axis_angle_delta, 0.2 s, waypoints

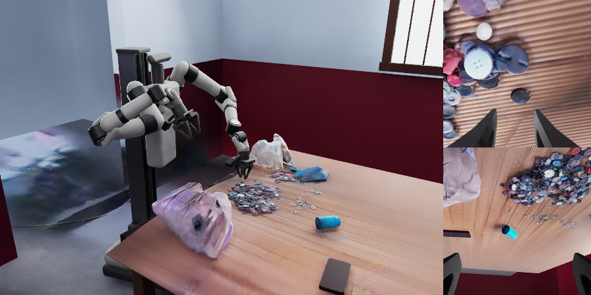R 279 -248 310, 56 0 -83, -2 100 -2, 89. L 420 9 29, 3 -6 -100, -89 45 -6, 30. Camera 909 -1657 811, -32 88 -34, 94 34 0

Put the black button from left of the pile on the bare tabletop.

left position: -0.1 0.0 -0.2; rotation: 0.33 -0.30 -0.90 0.2; gripper: 2.9
